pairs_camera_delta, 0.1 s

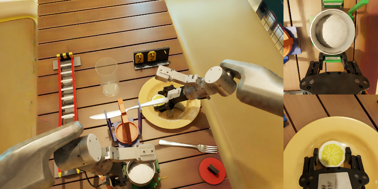R 68 21 895, -64 22 73, 26 -84 48, 57. L -54 227 718, 31 42 85, 18 85 -49, 39. Camera 809, 0 -50 -87

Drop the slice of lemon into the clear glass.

R: position x=+0 y=-2 z=-4 grip=-10 | L: position x=+0 y=+0 z=+0 rotation rx=+0.0 ry=+0.0 rz=+0.1 grip=+13
